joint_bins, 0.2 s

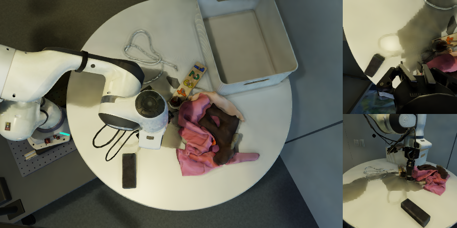R joints -33 -16 -5 -139 -2 124 44, 356 -275 90, 0 1 -100, 99 17 0, 52. Camera 311 -468 1056, 12 22 -97, 89 -46 0

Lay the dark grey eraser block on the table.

120 122 123 121 126 130 136 173
